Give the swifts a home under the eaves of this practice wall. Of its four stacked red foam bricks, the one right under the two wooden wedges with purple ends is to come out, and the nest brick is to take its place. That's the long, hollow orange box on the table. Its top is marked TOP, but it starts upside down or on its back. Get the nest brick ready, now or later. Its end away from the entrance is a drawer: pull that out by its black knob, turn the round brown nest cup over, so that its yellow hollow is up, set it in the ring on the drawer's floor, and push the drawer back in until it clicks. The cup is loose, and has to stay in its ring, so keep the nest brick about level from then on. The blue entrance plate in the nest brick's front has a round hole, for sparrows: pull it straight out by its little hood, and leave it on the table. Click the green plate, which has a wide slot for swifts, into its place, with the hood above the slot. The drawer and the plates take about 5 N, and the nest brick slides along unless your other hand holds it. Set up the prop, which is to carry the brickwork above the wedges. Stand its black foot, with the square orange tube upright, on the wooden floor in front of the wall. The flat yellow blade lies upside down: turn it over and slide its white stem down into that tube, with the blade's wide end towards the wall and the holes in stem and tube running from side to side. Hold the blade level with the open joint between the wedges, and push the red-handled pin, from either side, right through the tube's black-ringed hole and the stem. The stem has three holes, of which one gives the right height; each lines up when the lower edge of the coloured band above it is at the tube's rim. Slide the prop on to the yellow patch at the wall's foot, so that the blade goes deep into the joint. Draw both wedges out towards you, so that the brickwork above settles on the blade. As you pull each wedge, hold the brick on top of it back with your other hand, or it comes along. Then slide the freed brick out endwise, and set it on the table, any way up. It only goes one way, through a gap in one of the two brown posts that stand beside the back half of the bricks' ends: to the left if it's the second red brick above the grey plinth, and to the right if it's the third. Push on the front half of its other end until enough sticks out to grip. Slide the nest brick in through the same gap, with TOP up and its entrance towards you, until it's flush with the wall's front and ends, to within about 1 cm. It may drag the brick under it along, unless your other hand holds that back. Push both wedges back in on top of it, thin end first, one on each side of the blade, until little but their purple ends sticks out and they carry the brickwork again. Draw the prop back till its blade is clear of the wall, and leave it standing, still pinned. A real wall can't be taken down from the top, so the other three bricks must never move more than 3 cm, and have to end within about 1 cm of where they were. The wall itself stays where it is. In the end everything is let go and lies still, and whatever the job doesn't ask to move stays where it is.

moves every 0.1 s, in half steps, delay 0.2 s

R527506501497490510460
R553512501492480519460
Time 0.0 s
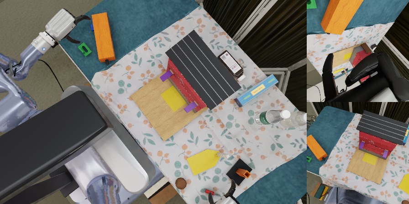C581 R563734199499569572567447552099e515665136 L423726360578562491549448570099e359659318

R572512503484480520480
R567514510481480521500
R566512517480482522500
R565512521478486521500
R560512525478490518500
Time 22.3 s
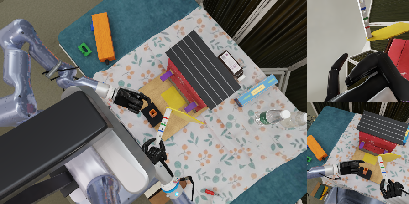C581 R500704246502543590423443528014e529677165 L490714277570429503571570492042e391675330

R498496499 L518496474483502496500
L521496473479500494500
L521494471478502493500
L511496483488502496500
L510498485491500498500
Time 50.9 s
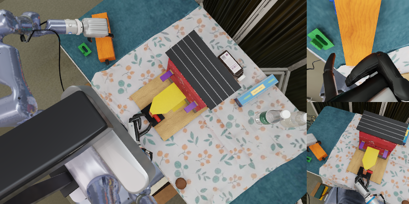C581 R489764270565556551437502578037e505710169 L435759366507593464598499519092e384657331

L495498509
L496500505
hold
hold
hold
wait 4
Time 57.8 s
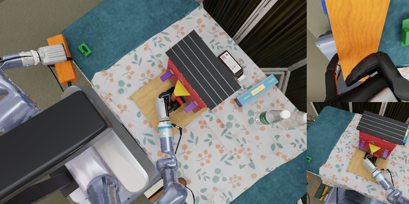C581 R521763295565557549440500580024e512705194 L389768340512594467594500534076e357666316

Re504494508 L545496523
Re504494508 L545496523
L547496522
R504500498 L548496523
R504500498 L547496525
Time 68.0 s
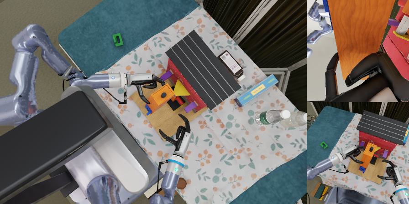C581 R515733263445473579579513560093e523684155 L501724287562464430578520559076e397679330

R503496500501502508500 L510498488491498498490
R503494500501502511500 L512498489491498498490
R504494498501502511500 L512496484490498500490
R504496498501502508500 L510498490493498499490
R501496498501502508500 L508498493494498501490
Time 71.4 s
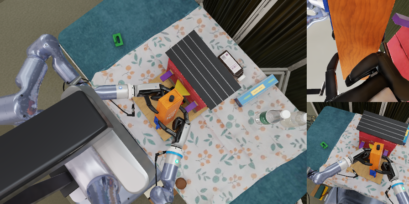C581 R512726272452457576575524561093e524685160 L508721279562451440577527558076e403688326

R500500500500500500460
R500500500500500500460
R503500500500500500460 L499500494
R503500500500500500460 L500500497
R503500500501502498460
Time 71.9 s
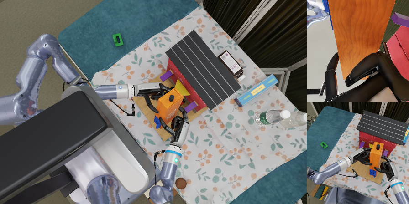C581 R512726272452457576575524562076e524685161 L508721279563451440577527558076e403688326

hold
hold
hold
hold
L500500497497500500529
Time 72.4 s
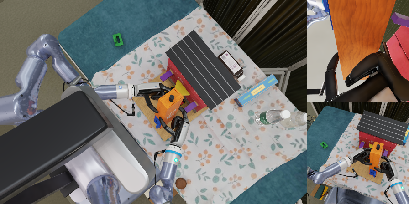C581 R512726272452456576575524561076e524686161 L508721279563451440577527558076e403688326

L500500497497500500529
L500500497497500500521
R496500502 L500500503500500500506
R494500501
R496500502 L500502503
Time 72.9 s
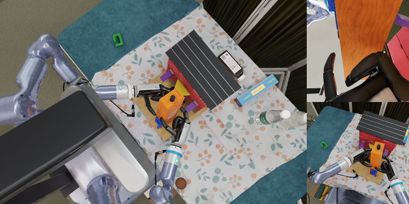C581 R513726272452457576576523561076e524686161 L507721278562450440577528557092e403688326

R497500500 L501502506
L500500503
hold
L482514519
L463530537
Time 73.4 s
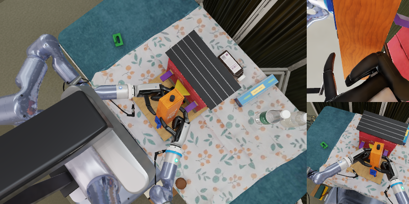C581 R512726272452457576576523561076e524686161 L507721279562449440578528557092e401687327

L455530546499502507500
L459516542494504511500
L463496540489508517460
L466486537484510523460
L471474533483508527460
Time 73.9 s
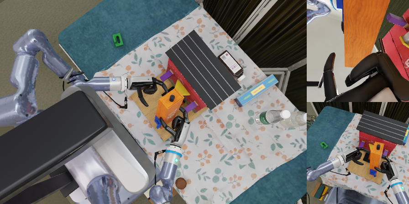C581 R512726272452457576576523561076e524686161 L497724290565451442576539552067e394675329

L473472527482508532478
L475466521482506532490
L475466518484506533500
L478468508485502534500
L479470504488502537500
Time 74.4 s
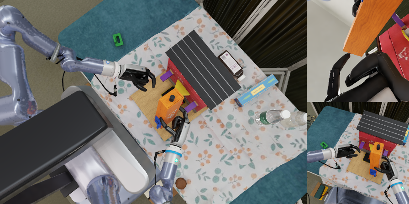C581 R512726272452457576576523561076e526683162 L491716297575461447563567539033e391648330

R506476515485498496490 L481466498487498536500
R513452531469496491490 L481466495490496535500
R516434541469498491490 L484468485491496537500
R510440542468498489490 L487468482494494536500
R503446544467498487490 L489468476497492536500
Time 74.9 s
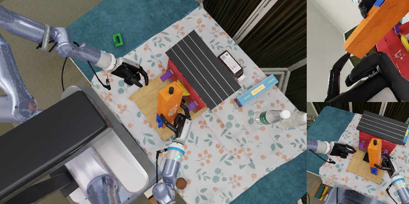C581 R514718278448476582576530557076e530666171 L486708296587482454535588533033e394624321

R500446548470498483490 L491468473497490536500
R491452547471500482490 L495470468501488534500
R486454543471504479490 L499472463502486532500
R478458534472506478490 L499476456505488532500
R476460527475508477490 L499478453507486533500
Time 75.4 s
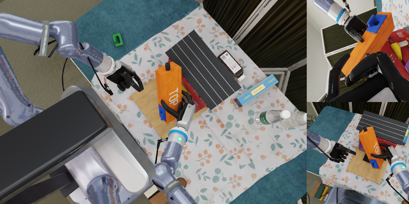C581 R512709287447505584581534549076e528637192 L485701289594507466505595532033e401609310

R479464517476508478490 L499482450508486529500
R483466512481508482490 L499486453508488525500
R485470509484508488490 L498490460508490519500
R487474507489506491490 L499494469506492515500
R491478505492506494490 L498496473504494511500
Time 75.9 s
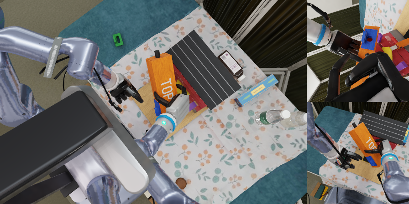C581 R507701291455533583589528537076e512618208 L485697278593532482476590536033e411604301

R495482503492506494490 L499498479504494508500
R495482503494504495490 L499498482502496507500
R495484503495502496490 L499498482502496507500
R495484503495504496490 L498498483504494508500
R495484503494504495490 L499498482504496508500
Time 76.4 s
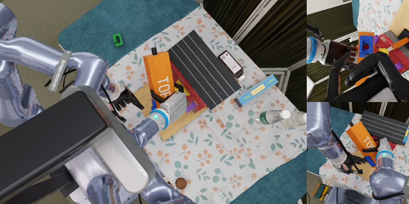C581 R505698291459541582591527532076e506615210 L485696274592538488469587537033e416604298

R495488503 L500498487501498506500
R498494503 L499500494
R499496502
R499496502
R500496503
